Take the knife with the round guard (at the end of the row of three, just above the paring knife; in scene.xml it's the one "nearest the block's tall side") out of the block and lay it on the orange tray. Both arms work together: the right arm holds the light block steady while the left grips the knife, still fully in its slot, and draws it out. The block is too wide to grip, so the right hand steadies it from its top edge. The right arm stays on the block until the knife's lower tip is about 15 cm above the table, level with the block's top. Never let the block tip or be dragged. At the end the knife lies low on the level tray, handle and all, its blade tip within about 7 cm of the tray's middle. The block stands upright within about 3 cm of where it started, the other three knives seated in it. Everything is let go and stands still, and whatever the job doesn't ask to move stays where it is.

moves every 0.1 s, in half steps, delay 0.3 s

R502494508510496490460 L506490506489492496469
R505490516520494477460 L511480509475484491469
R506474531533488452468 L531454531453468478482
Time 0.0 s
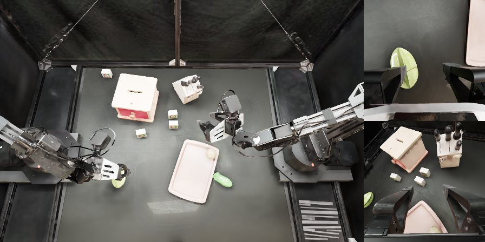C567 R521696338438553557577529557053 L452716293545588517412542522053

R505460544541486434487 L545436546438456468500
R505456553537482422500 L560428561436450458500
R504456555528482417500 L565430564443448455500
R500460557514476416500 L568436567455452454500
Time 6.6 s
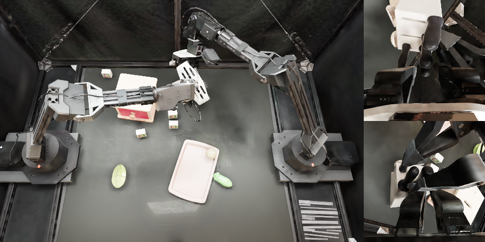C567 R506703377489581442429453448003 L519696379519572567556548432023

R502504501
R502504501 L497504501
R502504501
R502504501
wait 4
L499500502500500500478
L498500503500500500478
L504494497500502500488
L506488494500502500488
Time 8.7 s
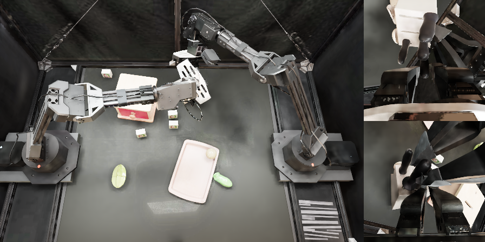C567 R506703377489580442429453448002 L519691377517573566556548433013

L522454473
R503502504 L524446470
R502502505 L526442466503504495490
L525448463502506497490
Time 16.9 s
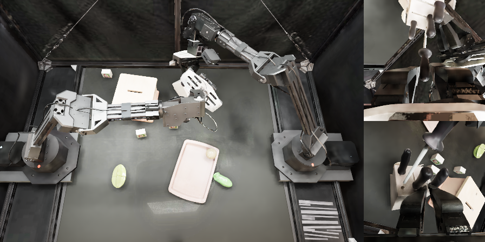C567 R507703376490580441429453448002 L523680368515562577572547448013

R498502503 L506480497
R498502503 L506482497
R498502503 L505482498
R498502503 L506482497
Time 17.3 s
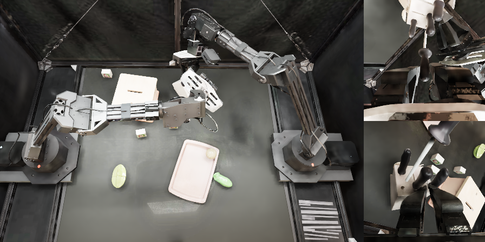C567 R507703376490580441429453448002 L523678367515562577572547448013

R498502503 L506480497
L506482497
R498502503 L506482497
R498502503 L506480497
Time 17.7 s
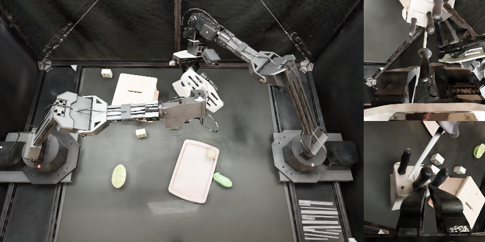C567 R507703376490580441429453448002 L523677366515562577572547448013

R498502503 L506480497
R498502503 L504482497
R498502503 L504486500
R498502503 L504490500
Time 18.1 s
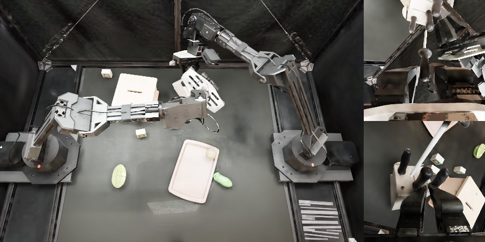C567 R507703376490580441429453448002 L524675365515562577572547448013

R498502503 L505490503
R498502503 L505490503
R498502503 L505492503
R498502503 L503492504
R498502503 L501494503
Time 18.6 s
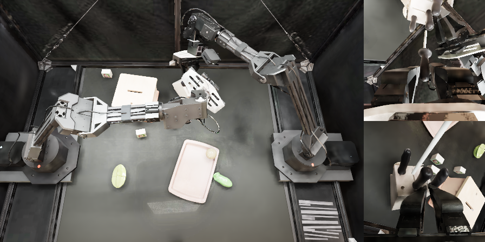C567 R507703376490580441429453448002 L524674364515562577571547448013

L502496501
R498502503
hold
R498502503
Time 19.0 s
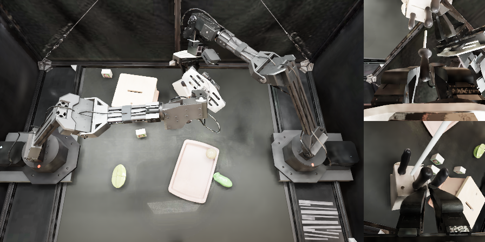C567 R507703376490580441429453448002 L524673364515561578571548449013

hold
R498502503
hold
R498496503 L500492491502508505490
R498492503 L502482480505518512490
R496484503 L493480443510538531490
R496474503 L483474411513556546490
R497464505507502504500 L472484377517568555490
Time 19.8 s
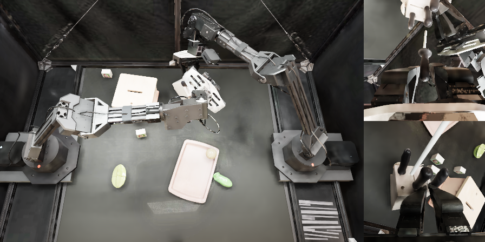C567 R507703376490580441428453448002 L525673364515560578568551447013

R499452506512502507500 L463498361519572561490
R510436519519502511500 L457520359522576563490
R523418529524504514500 L455530363524576564490
R532424536526504515500 L455544370529576564490
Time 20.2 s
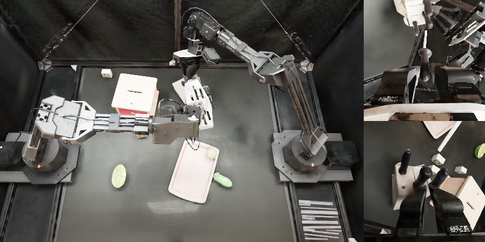C567 R507702377491581442427455448003 L522672347524560577528571436013

R537438541527504513500 L455554375530576565490
R530454533522504510500 L457564380533576564490
R520462522516502509500 L460574382534576562490
R509468509508502507500 L464588395538572563490
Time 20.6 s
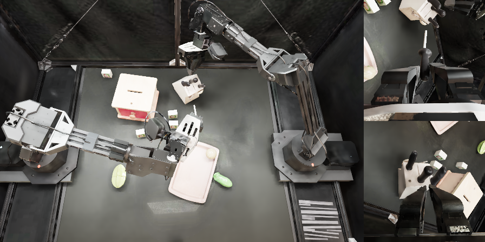C567 R511695381487587452428458444003 L516679322535560571467580449013

R503472504506500506500 L466600405540570564490
R499472502505500507500 L470622426543566567490
R500472500503500506500 L476638441544562568490
R498470499503500506500 L482632467542556564490
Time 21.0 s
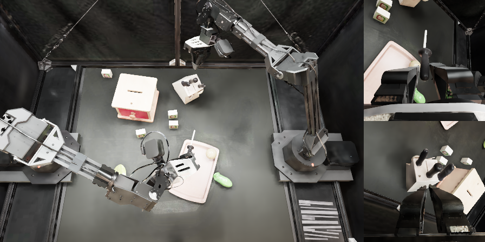C567 R515693385485589458428461442003 L509692300545561566423564493013

R498472499503500506500 L485620485539552561490
R498476499 L489600499530538549490
R497486501 L493584505524524536490
R499492502 L493560508513510521490
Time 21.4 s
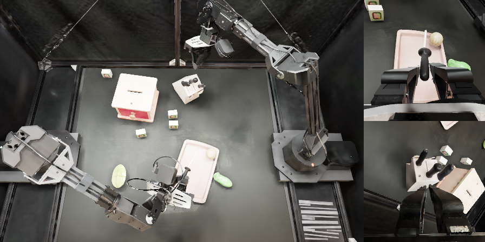C567 R515692385484589458429460442003 L506713289545562564411525539013

R499496502 L494540506508504511490
R497496501 L497524505
R499496502 L500518504
L498522503
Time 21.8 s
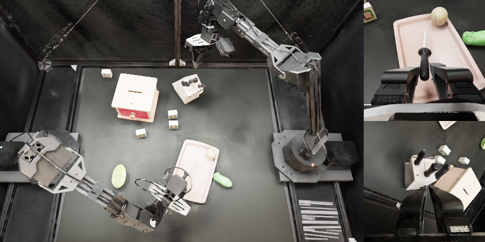C567 R515690385483589459429460442003 L505726289542563565416501554013

L497524501
L497522501
L496518503
L495514504
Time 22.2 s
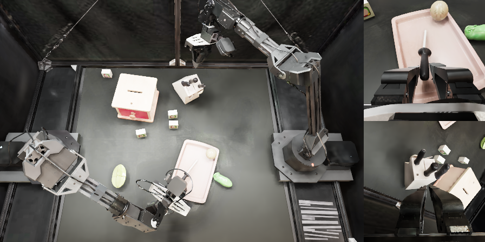C567 R515690385483589459429460442003 L505730289542563565416499555013

L495508504
L495508504
L495508504
L495506504
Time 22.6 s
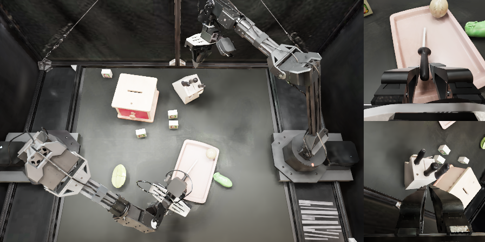C567 R515690385483589459430460442003 L505731289542563565416499555013

L495506504
L495506504
L495504504
L495504504
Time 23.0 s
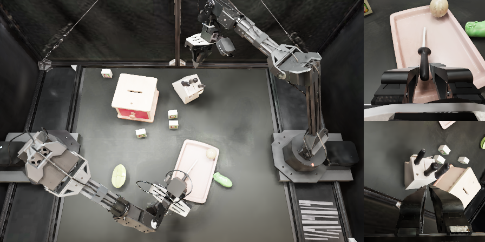C567 R515690385483589459430460442003 L505732289542563565416500554013

L497502505
L498502503
hold
hold
L499500502500498500515
